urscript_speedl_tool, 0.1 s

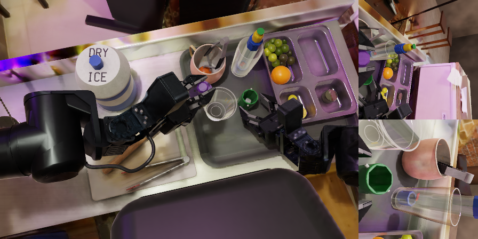R 201 776 217, -45 50 74, 85 0 52, 61. L 48 555 190, 73 42 55, 56 10 -82, 22. Camera 821, 0 98 22, 100 0 0

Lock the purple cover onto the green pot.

speedl(in_tool([-0.012, -0.007, 0.055, 0.07, 0.01, -0.04]), a=5) # right
rq_move(111) # right
speedl(in_tool([0.000, 0.000, 0.000, 0.00, 0.00, 0.00]), a=5) # left
rq_move(242) # left
